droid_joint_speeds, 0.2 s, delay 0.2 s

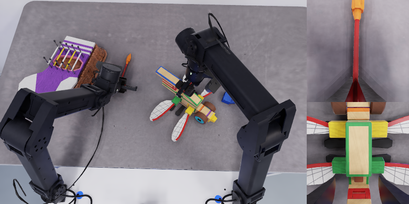R joints 26 113 106 -82 0 154, 345 -130 130, -1 0 -100, -79 61 0, 45. L joints -27 110 55 8 -9 -9, 428 130 12, 67 -15 -73, -21 -98 0, 5. Camera -12 -14 824, 39 1 -92, 3 -100 0

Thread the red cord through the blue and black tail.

[0.00, 0.00, 0.00, 0.00, 0.00, 0.00, 0.48, -0.01, -0.07, -0.10, 0.03, 0.00, 0.00, 1.00]
